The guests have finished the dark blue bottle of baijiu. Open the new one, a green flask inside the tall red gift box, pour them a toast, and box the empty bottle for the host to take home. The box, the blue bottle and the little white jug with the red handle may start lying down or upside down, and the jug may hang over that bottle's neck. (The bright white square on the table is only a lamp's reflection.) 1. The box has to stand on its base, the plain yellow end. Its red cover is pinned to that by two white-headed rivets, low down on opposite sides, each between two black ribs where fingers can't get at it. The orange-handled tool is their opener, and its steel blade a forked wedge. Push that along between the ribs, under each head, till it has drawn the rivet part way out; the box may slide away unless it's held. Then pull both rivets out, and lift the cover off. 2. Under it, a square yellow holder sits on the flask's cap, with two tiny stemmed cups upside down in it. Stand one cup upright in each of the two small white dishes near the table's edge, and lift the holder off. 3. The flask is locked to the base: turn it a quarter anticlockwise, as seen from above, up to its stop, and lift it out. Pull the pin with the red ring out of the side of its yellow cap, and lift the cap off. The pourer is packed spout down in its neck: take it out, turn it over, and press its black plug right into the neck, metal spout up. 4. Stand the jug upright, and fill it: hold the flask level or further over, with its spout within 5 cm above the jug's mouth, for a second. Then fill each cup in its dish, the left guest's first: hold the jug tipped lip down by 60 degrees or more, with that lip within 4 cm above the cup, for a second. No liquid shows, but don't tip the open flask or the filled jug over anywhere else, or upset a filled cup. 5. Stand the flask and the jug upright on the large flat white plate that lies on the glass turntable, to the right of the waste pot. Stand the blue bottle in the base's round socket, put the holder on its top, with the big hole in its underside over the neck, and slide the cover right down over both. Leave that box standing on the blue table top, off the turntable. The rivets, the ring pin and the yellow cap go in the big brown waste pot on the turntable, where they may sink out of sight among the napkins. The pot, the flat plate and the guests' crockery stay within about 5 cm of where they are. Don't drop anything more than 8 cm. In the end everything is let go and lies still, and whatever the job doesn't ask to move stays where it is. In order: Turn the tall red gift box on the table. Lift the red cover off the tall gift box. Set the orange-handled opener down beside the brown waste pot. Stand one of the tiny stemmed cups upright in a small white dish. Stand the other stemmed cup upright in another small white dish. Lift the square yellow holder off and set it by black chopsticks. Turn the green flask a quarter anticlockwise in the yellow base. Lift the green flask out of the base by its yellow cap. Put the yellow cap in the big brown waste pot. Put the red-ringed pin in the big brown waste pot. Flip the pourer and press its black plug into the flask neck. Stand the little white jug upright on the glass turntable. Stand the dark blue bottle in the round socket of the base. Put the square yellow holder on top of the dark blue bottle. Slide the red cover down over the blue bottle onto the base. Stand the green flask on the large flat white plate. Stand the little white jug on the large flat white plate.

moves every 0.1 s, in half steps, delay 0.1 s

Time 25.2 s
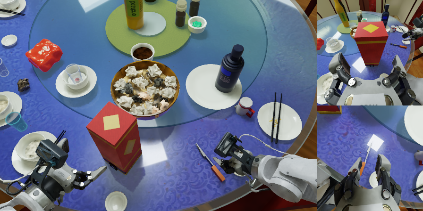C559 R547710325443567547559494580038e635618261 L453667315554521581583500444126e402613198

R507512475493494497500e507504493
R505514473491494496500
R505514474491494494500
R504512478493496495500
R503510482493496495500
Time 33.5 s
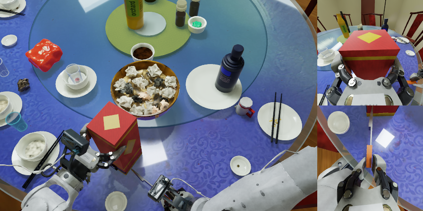C559 R500719293445574539558500582015e593625295 L465671330556500583583500444117e397673205

R483494495e465478493
R485496493e462466487
R487492502
R487492502
R486492499e472478488
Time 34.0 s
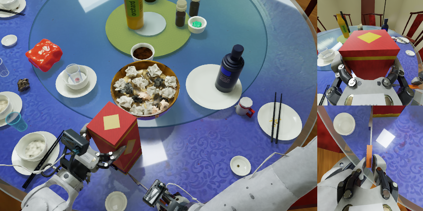C559 R497719291445574539558500581015e587622294 L465671330556500583583500444117e397673205

R489494502e476478489
R496494509
R498496510
R497494507
R497494507
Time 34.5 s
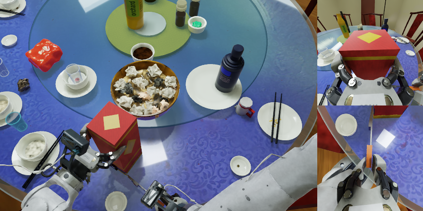C559 R496719290445574539558500581015e584620293 L465671330556500583583500444117e397673205

R497496507
R497496504
hold
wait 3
R498520512497496493490
R495542524494492487490
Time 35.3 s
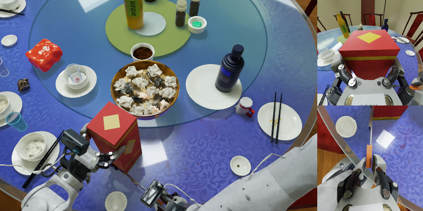C559 R495719291445574538557500582015e583619293 L465671330556500583583500444117e397673205

R489534535498496489490
R483516533e471492492
R476506528e473492495
R474504528
R472502527
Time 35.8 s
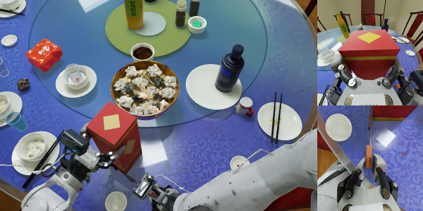C559 R490724298447577536555499583015e577618292 L465671330556500583583500444117e397673205

R471502523
R469500523
R470500521
R470500521
R470502521
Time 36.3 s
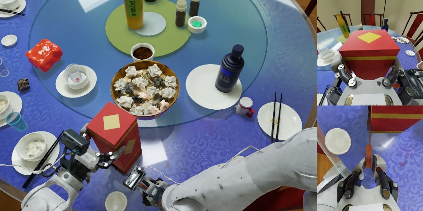C559 R483724303448577536556498583015e571619292 L465671330556500583583500444117e397673205

R467500522
R467500524
R472500509
R478500496
R481500484
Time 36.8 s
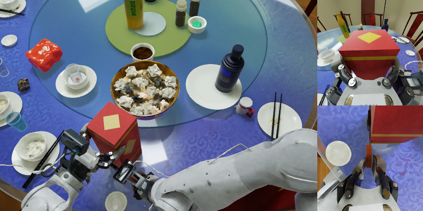C559 R476724307448577537556498583015e567621292 L465671330556500583583500444117e397673205

R482500478
R489502482
R496502491
R494502491
R492502486
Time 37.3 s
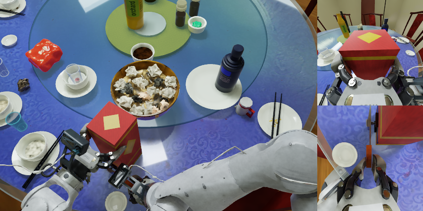C559 R474724304448577537556498583015e564622291 L465671330556500583583500444117e397673205

R491500484
R492500486
R496502491
R499502496
hold
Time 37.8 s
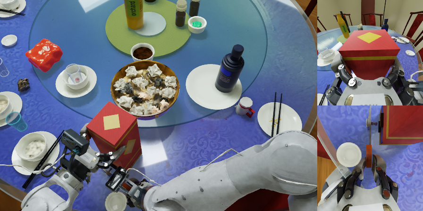C559 R472724301448577537556498583015e564622291 L465671330556500583583500444117e397673205

hold
R524500480502500502490
R546496462505498507490
R551500455503498507490
R553498457503498507490
R558496454503498507490e527490499
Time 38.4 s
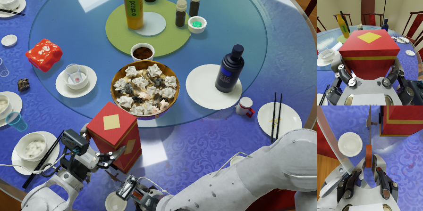C559 R481722295443572540555498583015e569622293 L465671330556500583583500444117e397673205

R553500457503500505490e515484495
R550490465504506503490
R553482466503510505490
R542466471501520504490
R534460482498528500490e495472483
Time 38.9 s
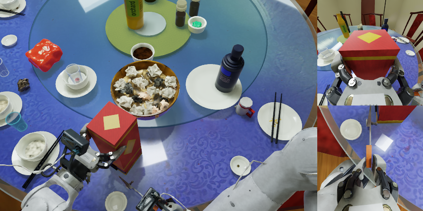C559 R495719287445569548564497577015e574620292 L465671330556500583583500444117e397673205

R518446491498532502490e479446463
R514438503504534501490
R510438510502532500490
R509442518500528502490e493430440
R507444538502526502490e505424432
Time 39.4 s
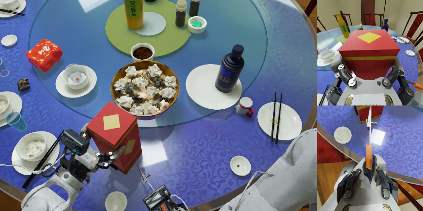C559 R500708287461571559583499556015e573612287 L465671330556500583583500444117e397673205

R508446554506524501490
R506456562504518501490
R506464566502514500490e526470468
R506476552500510502490e512464458
R507476560502506500490
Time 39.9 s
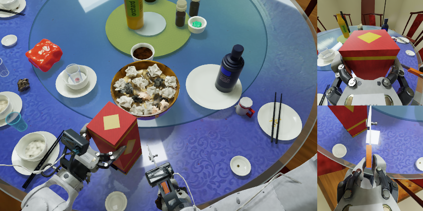C559 R502697300471570565591499541015e578601276 L465671330556500583583500444117e397673205

R507480569
R508480575500506502490e514486480
R506486573e500476467
R509480581
R507482581
